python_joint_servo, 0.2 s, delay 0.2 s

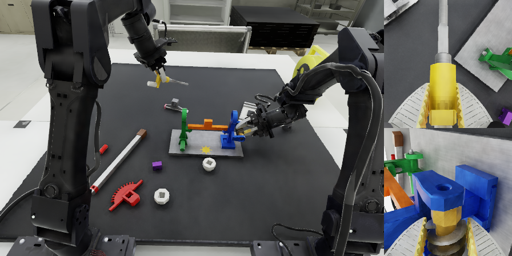R joints -2 124 74 -46 -60 -6, 364 -133 73, 0 86 -50, 0 -50 -86, 27. L joints -7 128 131 -84 18 40, 449 138 211, 11 -33 -94, -78 -61 12, 18. Camera -155 38 522, 76 -1 -65, 2 -100 4
right.servo_j([-0.029, 2.161, 1.286, -0.800, -1.048, -0.107])
right.gripper.move(0.027)
left.servo_j([-0.119, 2.238, 2.290, -1.460, 0.311, 0.698])
left.gripper.move(0.018)

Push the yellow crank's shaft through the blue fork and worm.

right.gripper.move(0.000)
left.servo_j([-0.290, 2.200, 2.235, -1.448, 0.146, 0.391])
left.gripper.move(0.000)
